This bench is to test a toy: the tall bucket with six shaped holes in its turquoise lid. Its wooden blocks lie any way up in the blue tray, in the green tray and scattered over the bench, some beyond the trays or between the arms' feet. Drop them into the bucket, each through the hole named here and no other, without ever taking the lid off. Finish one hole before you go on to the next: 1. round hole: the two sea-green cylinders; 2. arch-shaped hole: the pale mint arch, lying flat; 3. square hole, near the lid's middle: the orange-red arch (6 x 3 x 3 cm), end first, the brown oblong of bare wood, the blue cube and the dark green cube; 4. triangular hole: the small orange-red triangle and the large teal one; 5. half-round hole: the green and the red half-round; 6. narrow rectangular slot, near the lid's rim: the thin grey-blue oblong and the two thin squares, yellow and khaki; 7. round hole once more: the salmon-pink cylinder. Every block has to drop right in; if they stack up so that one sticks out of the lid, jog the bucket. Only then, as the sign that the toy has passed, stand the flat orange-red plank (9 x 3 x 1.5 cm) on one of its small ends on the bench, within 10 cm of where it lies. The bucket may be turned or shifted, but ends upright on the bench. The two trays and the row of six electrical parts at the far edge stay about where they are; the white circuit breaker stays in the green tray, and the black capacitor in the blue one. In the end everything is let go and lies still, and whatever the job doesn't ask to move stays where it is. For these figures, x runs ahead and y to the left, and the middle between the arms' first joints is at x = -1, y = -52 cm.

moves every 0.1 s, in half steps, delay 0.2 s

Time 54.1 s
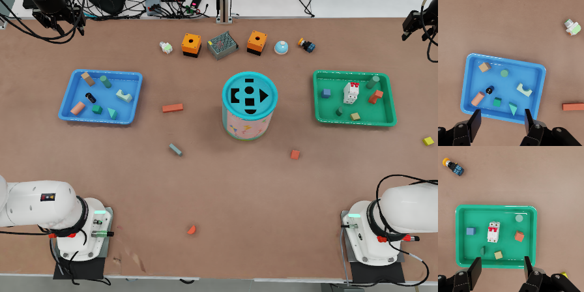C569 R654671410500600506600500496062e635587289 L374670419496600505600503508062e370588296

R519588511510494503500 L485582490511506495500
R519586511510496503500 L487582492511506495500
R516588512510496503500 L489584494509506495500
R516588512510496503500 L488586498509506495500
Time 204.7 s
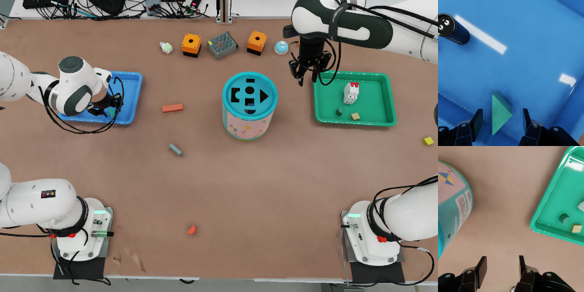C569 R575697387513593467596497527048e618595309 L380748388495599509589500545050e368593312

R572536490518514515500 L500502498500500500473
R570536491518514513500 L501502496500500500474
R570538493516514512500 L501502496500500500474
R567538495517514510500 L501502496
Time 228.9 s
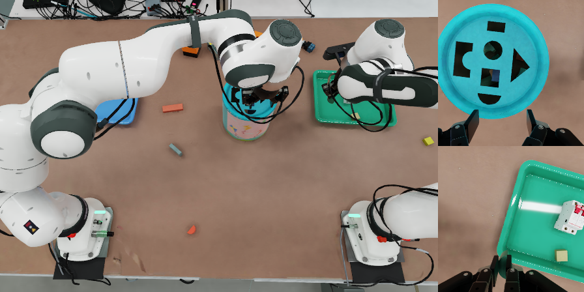C569 R600713385500600509597498524015e630586281 L530693362500600509600499506068e418614317

R427438470497460506490 L435504433502482500500
R420434467497456506490 L432508424500478500500
R416432466497454506490 L426510419500476500500
R412432466497452508490 L424510421502476502500
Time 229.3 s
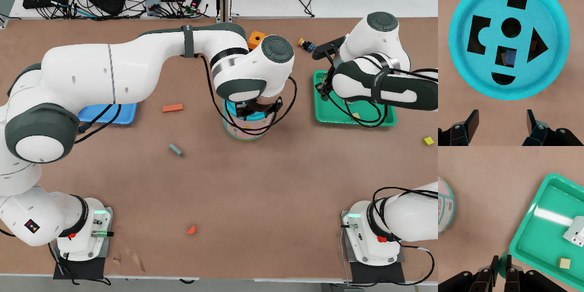C569 R590706382499600509590497542015e630586278 L525695352499600508599500515068e412607313

R414432464497452508490 L424510421502474502500
R414434464497452508490 L426510423502474500500
R414436464497454508490 L428510424502474500500
R412438464497454508490 L429512426504474501500
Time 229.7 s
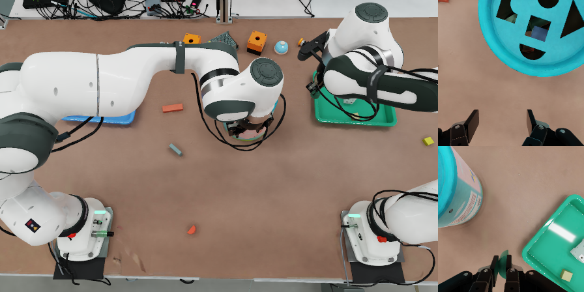C569 R578698380497600508578497562015e630586276 L518699339498600507596501527068e407601307

R410440465497452506490 L429512426504474501500
R410444465497452506490 L431512426504474501500
R408448465495452507490 L433512426504474501500
R406454467495454507490 L435512429504474499500
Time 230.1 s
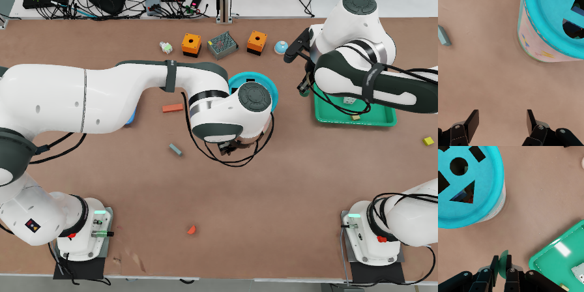C569 R566690376496600507562497578015e630586276 L510703326496600506592501540068e402596300

R403460471493454507490 L437512427504474499500
R399468472493456505490 L437514427504476499500
R395474474493456505490 L437514427504476501500
R390482475493456505490 L439514427504478501500
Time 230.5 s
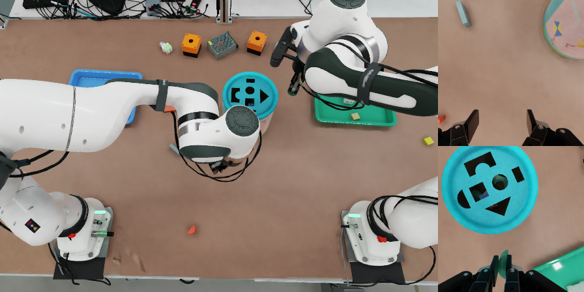C569 R554683372494600507544497590015e629586276 L503707314495600505586502552068e398592294

R391488473491456505490 L441514427506478499500
R393502473491458505490 L443516428506480499500
R393512473491460505490 L443516428506480499500
R405530475491464505490 L443518430506482499500
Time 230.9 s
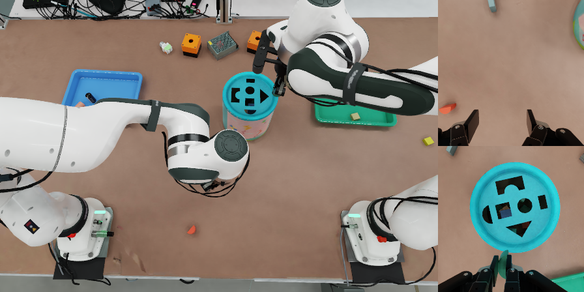C569 R540680369493600506524496597015e625587280 L496712301493600504579503561068e394590288

R416544478491468505490 L445518432506482499500
R435550485493474507490 L447520432506484499500
R451552491495478507490 L447520432506486497500
R465544493495484507490 L449522432506488497500
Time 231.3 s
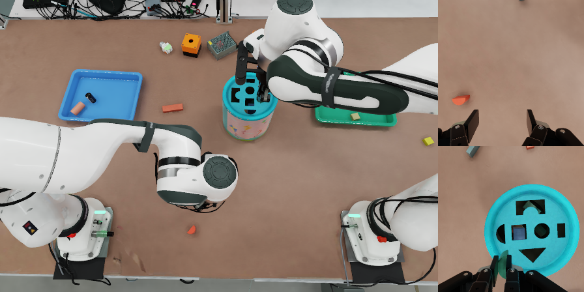C569 R528685366493600503508498600015e619588286 L488718289492600504573503569068e392589282

R473536492497488508490 L448524434506490497500
R479528491497492508490 L450528437506492497500
R483522490497492508490 L454528441506494497500
R487516488497494506490 L467516461506496497500
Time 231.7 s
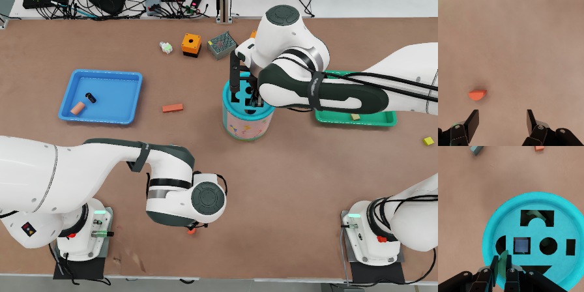C569 R524693366493600501502499600015e615589290 L482724277491599504568503573068e390588279

R490514486497494506490 L472516468506496497500
R490512486497494506490 L477514475505496497500
R490510486497494506490 L481512479
R490510486497496506490 L484516482
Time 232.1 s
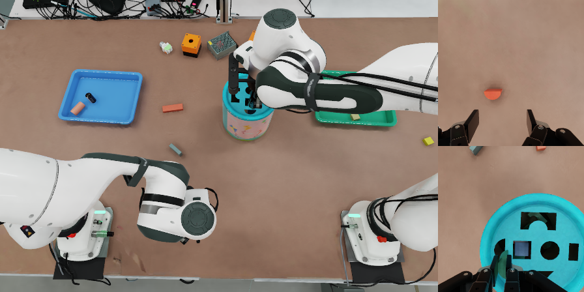C569 R524695366493600501502499600015e614590291 L476729269491599505566502575068e390588277

R491510489499496508490 L488516484504502499500
R491508489499496508490 L492516487504504499500
R492508487497496506490 L497512494504504499500
R494506487497496506490 L501514496504504499500
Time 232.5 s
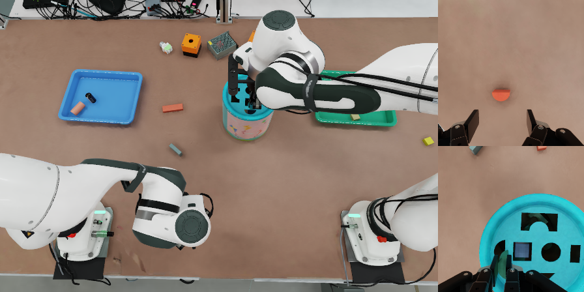C569 R523696367493600501501499600015e614590292 L473732266491599505565502576068e390588276

R492506487497496506490 L500516498
R492508487497496506490 L503518496
R492506487497496506490 L503516496
R492508487497496506490 L503510496
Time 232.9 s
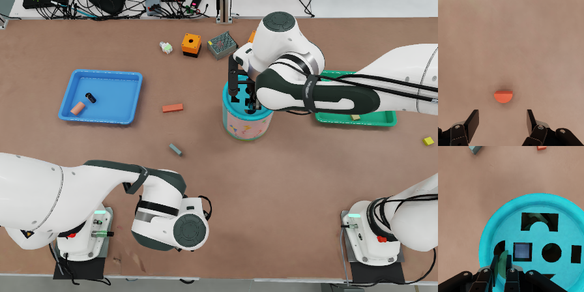C569 R523697366493600501501499600015e614590292 L472734265491599506565501576068e391589277

R491510489497496506490 L504504499
R491512489499496506490 L506500503
R491514489499496506490 L506498503504506499500
R492510487499496506490 L506498503504506499500
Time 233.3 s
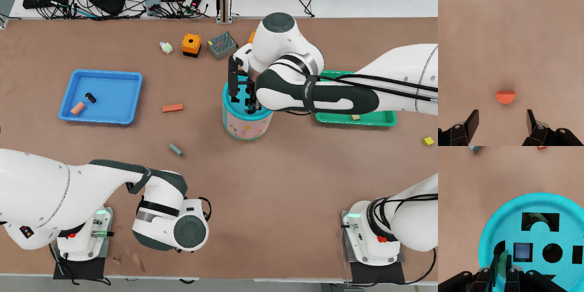C569 R523698366493600501501500600015e613590292 L472736264491599506565502576068e392589278

R494506487497496506490 L506498503
R494504487497496506490 L506498503
R493502489497496506490 L504498503
R493502489497496506490 L504500503
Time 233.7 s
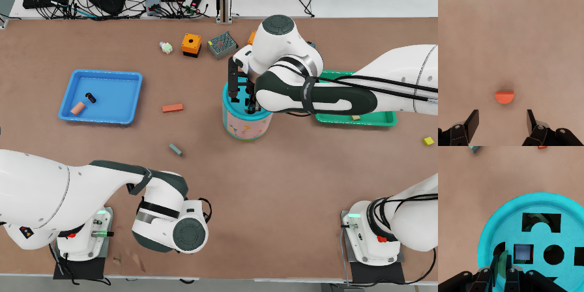C569 R523699366493600501501499600015e613590292 L472736264491599507567500574068e392589278

R493502489497496506490 L504500503
R495500491
R499498494
R503498496
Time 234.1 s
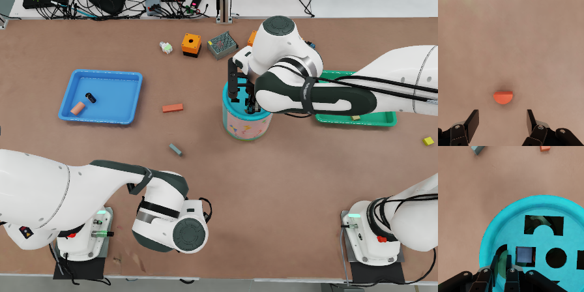C569 R522699366491600500500500600015e613590292 L473735265492599508567500574068e392589278

R505498497
R504498499
R506498499
R506498499
